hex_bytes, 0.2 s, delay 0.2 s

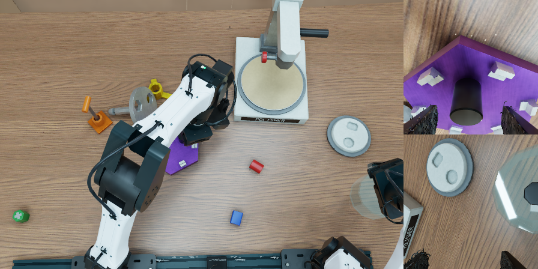R 388 742 162, 2 87 50, 39 45 -80, 51. L -37 846 298, -25 97 -9, 36 1 -93, 47. Camera 903, 1 94 33, 100 -1 0

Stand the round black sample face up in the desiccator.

68E666828A8B60D8366AB8037FD80C8047FF80B769
